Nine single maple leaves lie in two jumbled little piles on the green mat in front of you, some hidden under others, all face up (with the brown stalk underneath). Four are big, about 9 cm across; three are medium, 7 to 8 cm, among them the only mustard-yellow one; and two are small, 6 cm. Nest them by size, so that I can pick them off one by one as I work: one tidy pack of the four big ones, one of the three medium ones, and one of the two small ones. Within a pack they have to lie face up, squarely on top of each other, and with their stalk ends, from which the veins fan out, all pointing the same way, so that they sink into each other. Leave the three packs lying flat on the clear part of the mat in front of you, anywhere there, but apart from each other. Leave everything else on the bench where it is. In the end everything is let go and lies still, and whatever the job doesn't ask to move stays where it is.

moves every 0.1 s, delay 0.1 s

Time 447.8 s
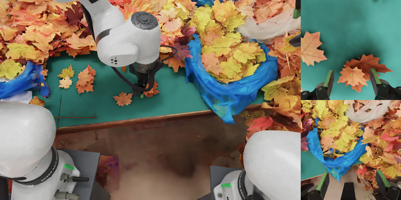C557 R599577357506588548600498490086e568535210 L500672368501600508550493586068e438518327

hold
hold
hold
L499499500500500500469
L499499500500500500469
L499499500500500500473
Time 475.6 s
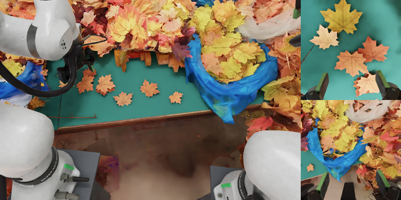C557 R599577357506588548600498490086e568535210 L438665375499600500565500576086e427509306

hold
hold
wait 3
L500508502
L501515504
L501522504
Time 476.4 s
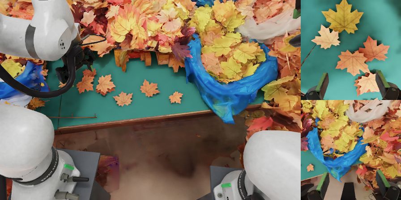C557 R599577357506588548600498490086e568535210 L437664374500600500565500576086e427509306

L501528506
L501528505
L501526504
L500522503
L499519502
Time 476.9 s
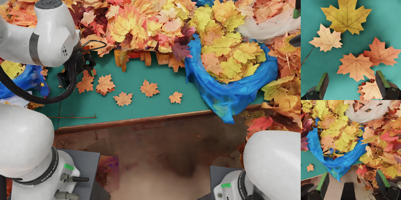C557 R599577357506588548600498490086e568535210 L437670372500600499564501576086e428511312

L497518500
L495519498
L494516496
L494513495
L497509497
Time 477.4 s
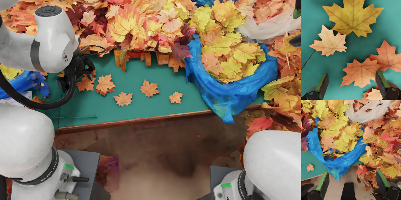C557 R599577357506588548600498490086e568535210 L435675371499600498565502576086e429512317

L499506500
L501500502
L502495503
L502484503
L501474503
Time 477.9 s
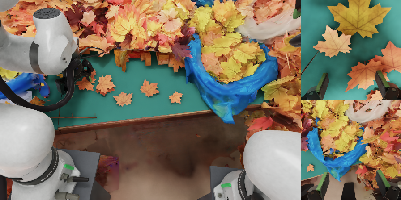C557 R599577357506588548600498490086e568535210 L434675370499600499564501576086e428512316

L500472503501502500500
L499472504501504500500
L497480504501507500500
L496488504500508500500
L496495503499507501500
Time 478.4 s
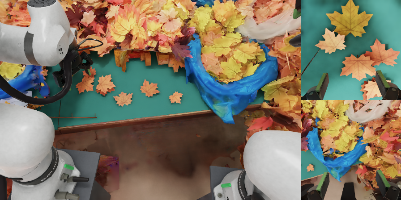C557 R599577357506588548600498490086e568535210 L434667373500600500567499574086e427509308

L497499502499506501500
L498500502499504501500
L498500503499503501500
L498500503
L498500503
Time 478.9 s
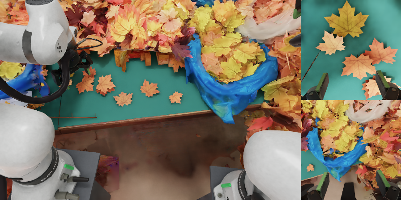C557 R599577357506588548600498490086e568535210 L434666373501600500571499571086e426509307

L498500503
L498500503
L498500503
L499500502
hold
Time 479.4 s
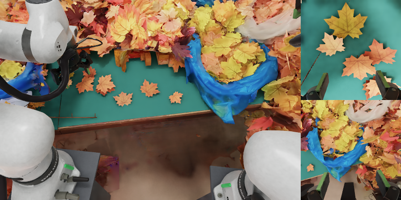C557 R599577357506588548600498490086e568535210 L433666373500600500572500570086e426509307

hold
hold
hold
hold
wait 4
L503504504502497498500
